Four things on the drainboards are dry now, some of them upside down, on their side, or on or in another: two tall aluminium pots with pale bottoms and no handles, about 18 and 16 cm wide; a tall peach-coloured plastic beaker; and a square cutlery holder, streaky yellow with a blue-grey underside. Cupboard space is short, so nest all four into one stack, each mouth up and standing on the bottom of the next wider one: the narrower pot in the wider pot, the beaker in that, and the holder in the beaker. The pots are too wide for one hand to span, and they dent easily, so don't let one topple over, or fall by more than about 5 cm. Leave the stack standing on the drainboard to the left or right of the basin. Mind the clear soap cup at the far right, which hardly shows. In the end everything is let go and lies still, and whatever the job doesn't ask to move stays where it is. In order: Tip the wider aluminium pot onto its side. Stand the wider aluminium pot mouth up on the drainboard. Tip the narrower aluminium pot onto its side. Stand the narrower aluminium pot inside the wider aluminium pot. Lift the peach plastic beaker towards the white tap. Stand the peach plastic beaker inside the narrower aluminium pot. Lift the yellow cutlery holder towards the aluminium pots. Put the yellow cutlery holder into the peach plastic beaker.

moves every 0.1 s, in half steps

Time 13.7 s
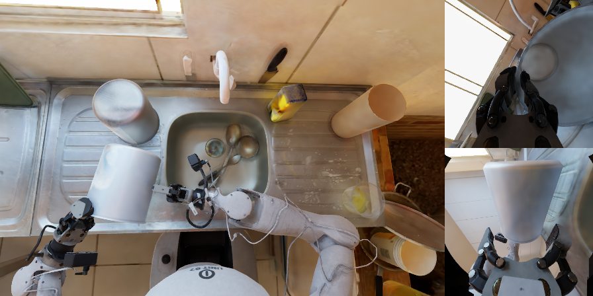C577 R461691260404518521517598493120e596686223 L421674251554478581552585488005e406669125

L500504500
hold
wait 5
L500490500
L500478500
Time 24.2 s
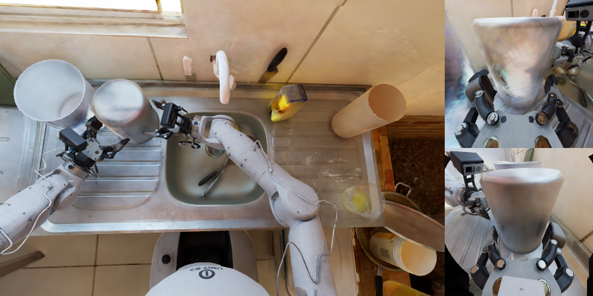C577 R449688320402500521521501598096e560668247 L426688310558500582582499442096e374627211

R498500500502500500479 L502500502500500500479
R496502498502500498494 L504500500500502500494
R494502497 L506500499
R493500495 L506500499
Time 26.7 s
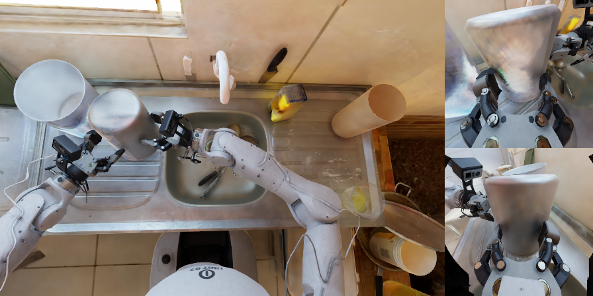C577 R451680307403504525525518595084e576668245 L427681297558519579581491443083e367639178

R499468438477498507500 L516430452480504498500
R499472420461500507500 L517432438466506500500
R503470407453500510500 L520434429460508501500
R503474407453502510500 L522448431458510503500
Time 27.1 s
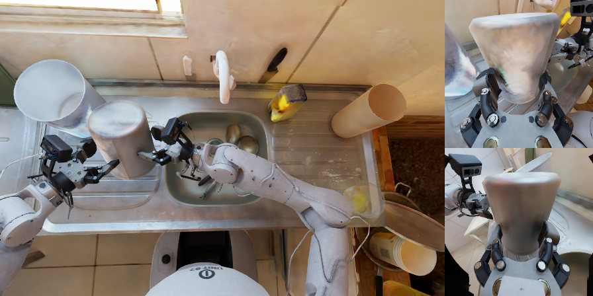C577 R452676294404507527527546585084e583671242 L428672285559541569580476446083e369650166

R503478409453502510500 L522460433456510505500
R504486413453502510500 L523472437456510505500
R504492417453502510500 L523480441456510505500
R503498423453502510500 L524490449454510503500
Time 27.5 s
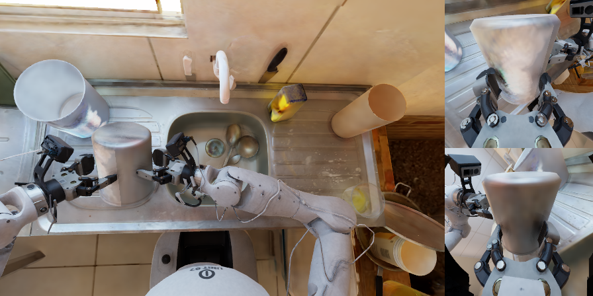C577 R454677278405512527527574562084e588676237 L430669273559565548580462454083e368645170

R504504429453502510500 L523496455454508503500
R501510441453502510500 L522508465454508503500
R500516450451504512500 L521516473452510504500
R500524464451504512500 L518530486450510502500
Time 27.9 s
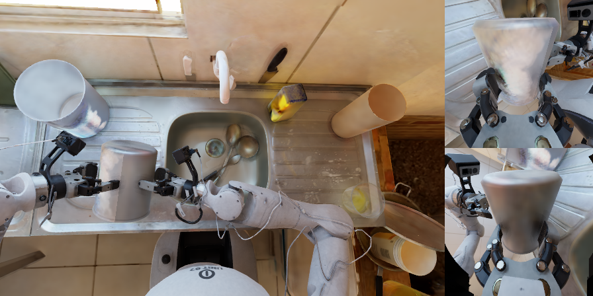C577 R455683267405517526524592531084e589683231 L432671268557579521580452465084e367633182

R499532476453504510500 L517540492448508502500
R497536488457504509495 L514548498450506504500
R496538496461504509505 L513554505454506503500
R496534500469504508500 L510548503464506500500
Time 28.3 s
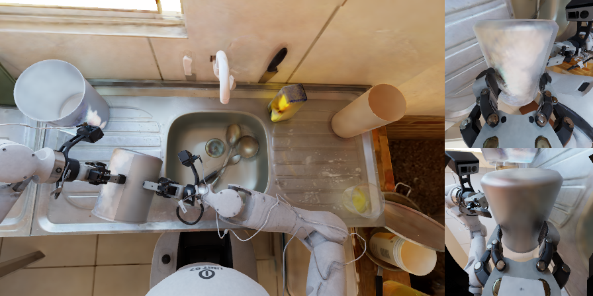C577 R455693264405520523521598500084e589689226 L433681269554584493581446478084e371621199

R496526502479504507500 L510542501474504499500
R496512504491502505500 L510526497486502498500
R494502503 L509516493492500497500
R500494500498500502531 L507506491494500497531e507484505
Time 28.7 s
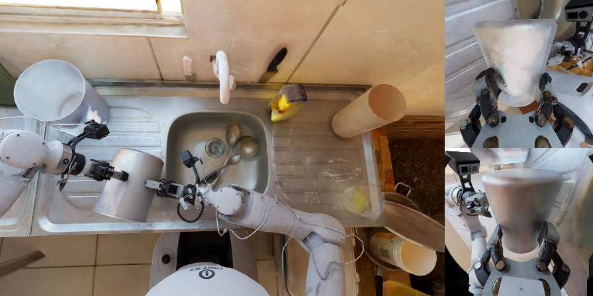C577 R455696264405520522519598493088e589691224 L434684270554583486581444482089e374619205

R504494500498500502531 L505502491496500496531e506482503
R506498501500502500521 L495504495496500500520
R507504505500502498505 L498496502
R505504505
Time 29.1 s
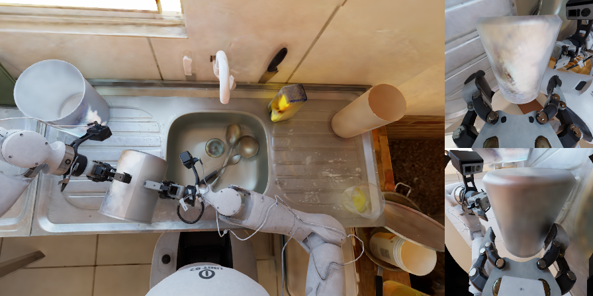C577 R455695263404520522518598493114e589691223 L434685269555582484580443482114e374617206

R505502505
R505502505
R505502505
R502502504
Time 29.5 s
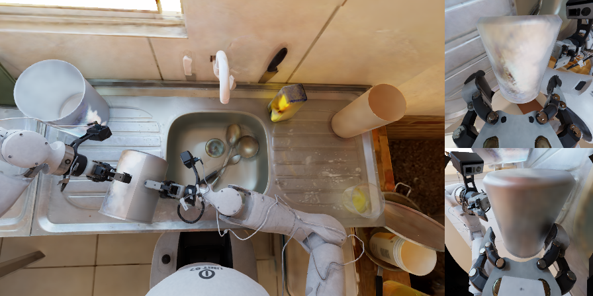C577 R455695263405520522519598493114e589691223 L434685269555582484580443482114e374617206

hold
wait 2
L492492501502500500500
L486482504
L477474513516496498489
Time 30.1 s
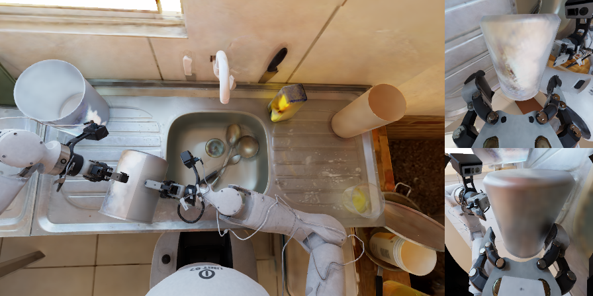C577 R455695264405520522519598493115e589691223 L432683270555582486580443482112e373618203

L474470519530494496489
L479476527549490492484
L484482534564488492490
L488488536570490494487
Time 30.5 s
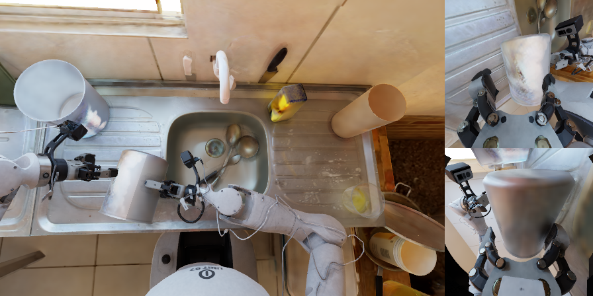C577 R455695264405520522519598493115e589691223 L427680275557581516581449471095e368626190

L491490541572492496492
L488492538571492502487
L486494534571490506491
L482494522570492512484
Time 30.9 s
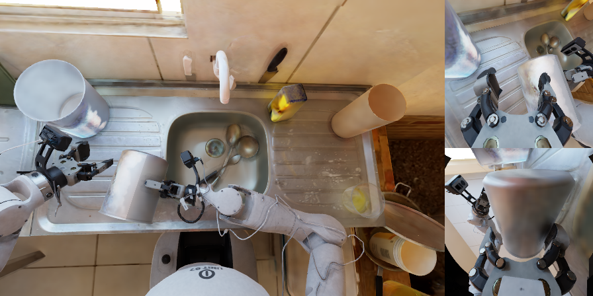C577 R455695264405520522519598493115e589691223 L422677286551558564585477453078e369647169

L477500511566492516489
L471498491565492524483e555598405
L467500474564490531488e572600397
L468492447564490531481
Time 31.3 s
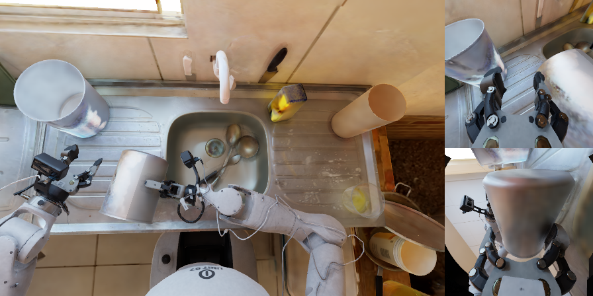C577 R455695264405520522519598493115e589691223 L414675284536527589589520458057e381664150

L468496419561492535487
L473506394553494536488
L482508381546496535494
L495512376538500530500
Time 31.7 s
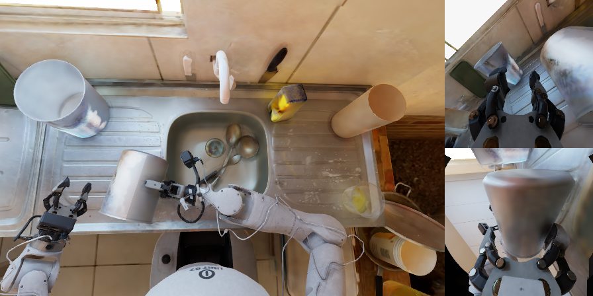C577 R455695264405520523519598493115e589691223 L410674263531498595579557476043e404669126

L506516376533504526500
L523520385529510521500e586466445
L533526389526514517500e572472463
L544526414526520513500
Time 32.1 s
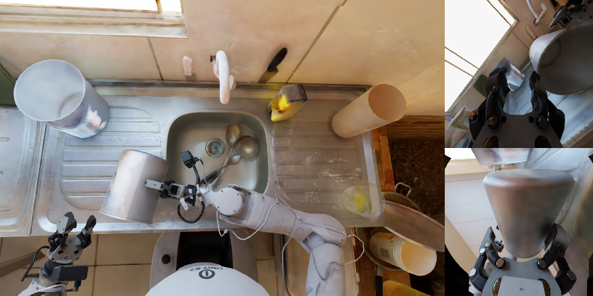C577 R455695264405520523519598493115e589691223 L417676240542481589566573485043e420663116

L551530436523524511500
L544522467517522508500
L535516488511520505500
L520506498506512503500
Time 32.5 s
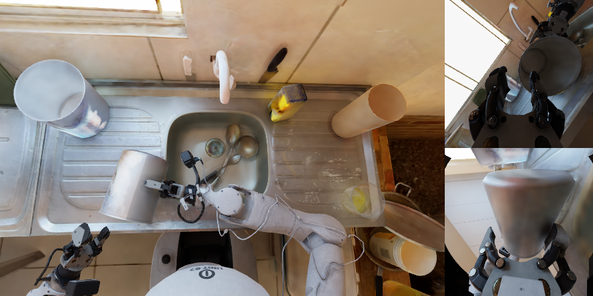C577 R455695264405520523519598493115e589691223 L424680233555474580560578484043e419665117

L506502501
hold
hold
L503502510
L506502517
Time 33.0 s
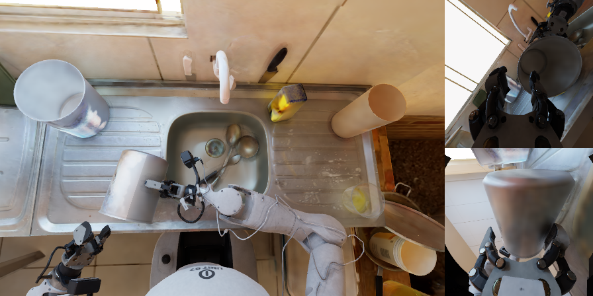C577 R455695264405520523519598493115e589691223 L425680234555474579560579484043e418666117

L512500535
L518500546
L520496550
L518496546
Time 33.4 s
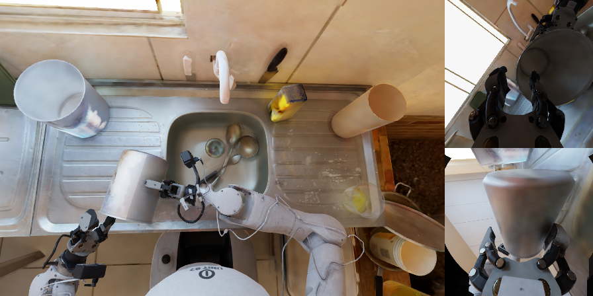C577 R455695264405520523519598493115e589691223 L428681243555474579560579484043e415671122

L512496533
L508498519
L505500509498500500460
L502502504498500500460
